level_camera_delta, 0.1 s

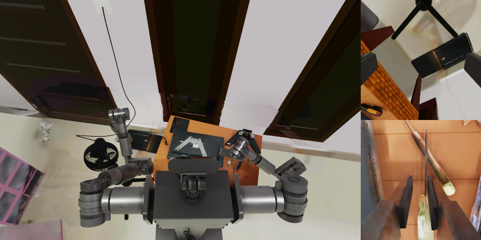R 303 1348 584, 11 93 36, 95 0 -30, 13. L -385 1262 655, 1 100 -1, -73 2 68, 80. Camera 1380, -2 84 54, 100 2 0

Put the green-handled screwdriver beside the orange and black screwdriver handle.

R502503500501500501501 L500500500
